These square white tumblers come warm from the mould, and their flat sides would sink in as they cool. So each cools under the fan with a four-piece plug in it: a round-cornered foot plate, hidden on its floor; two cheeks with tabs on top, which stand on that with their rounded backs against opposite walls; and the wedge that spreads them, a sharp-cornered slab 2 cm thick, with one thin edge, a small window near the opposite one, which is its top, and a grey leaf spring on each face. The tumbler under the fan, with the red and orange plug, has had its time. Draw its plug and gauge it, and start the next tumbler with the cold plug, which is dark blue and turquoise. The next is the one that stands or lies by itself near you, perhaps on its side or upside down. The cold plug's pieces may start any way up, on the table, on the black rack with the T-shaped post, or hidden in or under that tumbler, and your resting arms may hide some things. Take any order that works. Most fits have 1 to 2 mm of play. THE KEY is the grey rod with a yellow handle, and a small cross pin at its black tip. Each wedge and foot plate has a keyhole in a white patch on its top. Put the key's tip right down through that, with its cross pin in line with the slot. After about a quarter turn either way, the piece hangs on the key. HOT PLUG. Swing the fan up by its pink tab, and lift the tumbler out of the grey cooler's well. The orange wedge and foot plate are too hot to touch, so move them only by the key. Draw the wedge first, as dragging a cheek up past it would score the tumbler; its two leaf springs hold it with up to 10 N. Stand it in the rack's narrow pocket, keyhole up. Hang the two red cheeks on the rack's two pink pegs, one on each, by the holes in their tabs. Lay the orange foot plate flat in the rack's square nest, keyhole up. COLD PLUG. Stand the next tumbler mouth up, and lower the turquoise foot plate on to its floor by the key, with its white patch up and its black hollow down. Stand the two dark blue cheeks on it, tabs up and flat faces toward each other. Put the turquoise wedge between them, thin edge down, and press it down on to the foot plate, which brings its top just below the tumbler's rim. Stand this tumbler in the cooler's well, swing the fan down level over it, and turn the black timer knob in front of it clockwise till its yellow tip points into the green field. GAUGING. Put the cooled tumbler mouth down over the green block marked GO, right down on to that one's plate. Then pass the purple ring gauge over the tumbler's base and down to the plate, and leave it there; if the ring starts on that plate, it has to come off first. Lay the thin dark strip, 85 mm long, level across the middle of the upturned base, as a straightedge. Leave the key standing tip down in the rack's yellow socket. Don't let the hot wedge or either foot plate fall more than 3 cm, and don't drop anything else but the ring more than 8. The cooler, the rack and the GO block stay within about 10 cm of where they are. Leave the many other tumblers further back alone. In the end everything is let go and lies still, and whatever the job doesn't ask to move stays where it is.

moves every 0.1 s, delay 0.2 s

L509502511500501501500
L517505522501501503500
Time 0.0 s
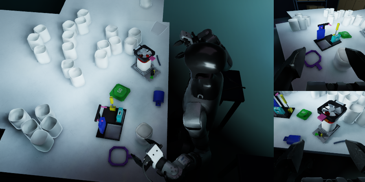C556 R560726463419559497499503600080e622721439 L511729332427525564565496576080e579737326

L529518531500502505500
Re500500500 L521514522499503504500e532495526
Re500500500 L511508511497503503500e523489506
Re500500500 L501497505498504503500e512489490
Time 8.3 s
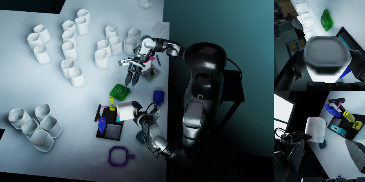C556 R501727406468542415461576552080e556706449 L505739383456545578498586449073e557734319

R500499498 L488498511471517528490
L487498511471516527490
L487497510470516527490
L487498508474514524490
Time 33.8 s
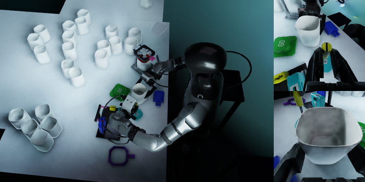C556 R513764419439543433426500567071e586728450 L510751394550550571582501443016e525722334

hold
L500495501
L500491501
L500485501
L500481501
L496469505500498498490
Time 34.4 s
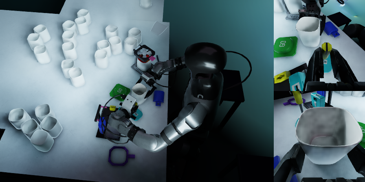C556 R513764419439543433426500567071e586728450 L510749394549550571582501443016e525721333

L493459509500497497490e489476499
L491450516500495496490e486472503
L493450520500494495490
L500458529500494494490
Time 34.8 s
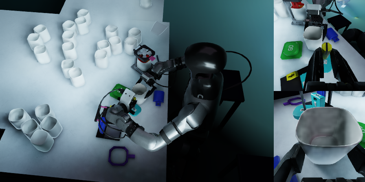C556 R513764419439543433426500567071e586728450 L507737396548550572583501444016e522716333

L504464533500494494490
L512478536500497496490
L517488535499500498490
L518498532499503500490
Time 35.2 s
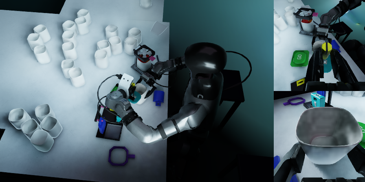C556 R513764419439543433426500567071e586728450 L507722406545548575586498449016e518708338

L516503530500505502490
L511508525500505503490
L506511522500505504490
L502512513500503503490
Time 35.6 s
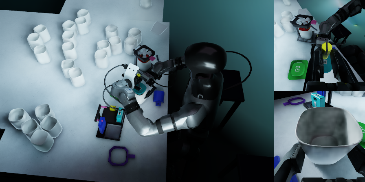C556 R513764419439543433426500567071e586728450 L514721418549548573583498445016e516708345

L499513506
L498509502
L499505502
L500502502
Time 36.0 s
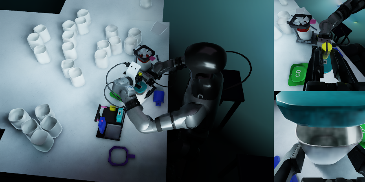C556 R513764419439543433426500567071e586728450 L515724421550549571582500443016e516709349

hold
hold
hold
hold
hold
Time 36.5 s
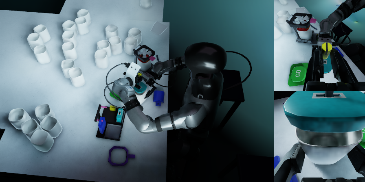C556 R513764419439543433426500567071e586728450 L514725421550549571582500443016e516710349

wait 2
L500503501499498501490
L500506502498496501490
L501507502498497501490
L500506500
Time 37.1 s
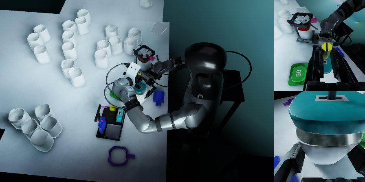C556 R513764419439543433426500567071e586728450 L514726422548550572583501444016e516710349

L499505500
L500505500
L500505500
L500506500
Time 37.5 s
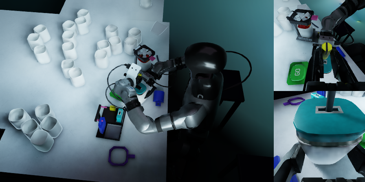C556 R513764419439543433426500567071e586728450 L514728422547551572584500446016e517711349

L500506500
L500506500
L500503500
hold
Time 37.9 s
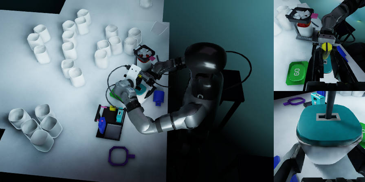C556 R513764419439543433426500567071e586728450 L514731422547551572584500446016e517712349

hold
hold
L500504500
L500509500
L500515500
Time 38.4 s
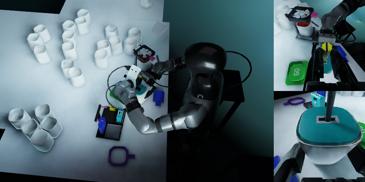C556 R513764419439543433426500567071e586728450 L514731422546551572584500446016e517712349

L500518500
L500519500
L500519500
L499519500
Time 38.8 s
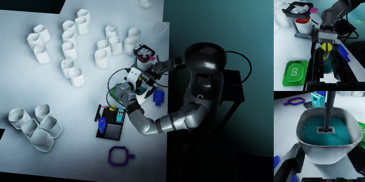C556 R513764419439543433426500567071e586728450 L514736422547551572584500446016e518715349

L499520500
L499519500
L500518500
L500514500
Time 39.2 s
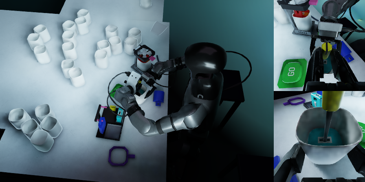C556 R513764419439543433426500567071e586728450 L514743422547551572584500446016e519718349

L501511499
L501506499
L501503500
hold
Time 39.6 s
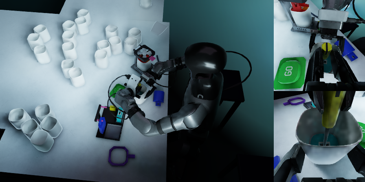C556 R513764419439543433426500567071e586728450 L514748422546551573584500446016e520720350

hold
hold
hold
R500499500500504500490 L501500499500497500490
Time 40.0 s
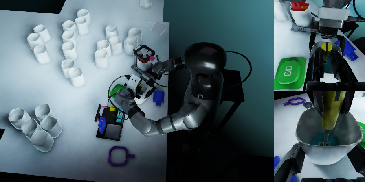C556 R513764419439543433426500567071e586728450 L514748422546551573584501446016e521720349

R500499500500508500490 L500500499500493500490
R500499499500516500490 L499499499501484500490
R499498500500522500490 L497499500501477499490
R499498500500525500490 L497498500500473499490
R499498500500526500490 L497499501499473499490
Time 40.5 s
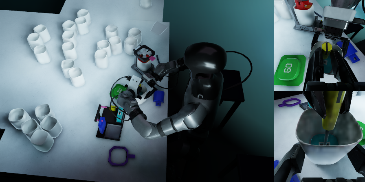C556 R514764419431543441435500576071e590728449 L514748422537551578590501456016e522722346

R499498500500526500490 L497499500499473500490
R499498500500526500490 L497499499500473500490
R499499499501525500490 L497499498500478500490
R499499499501525500490 L498499498500483500490
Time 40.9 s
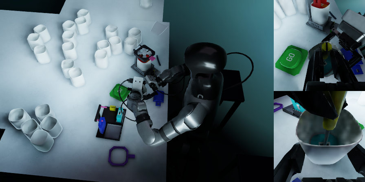C556 R513764419415543469466501594071e597732444 L513748422507550586600501491016e526726340

R500500499502520500490e506514474 L499499499499491500490
R501500499502515500490e505511477 L500499499500496500490
R502500500502508500490 Le503504502
R502500500502503500490
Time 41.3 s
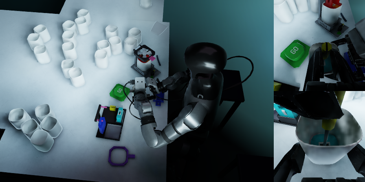C556 R513764419410543490489501599071e599736437 L512748422495551586600501505016e528729340

hold
hold
hold
R501500498
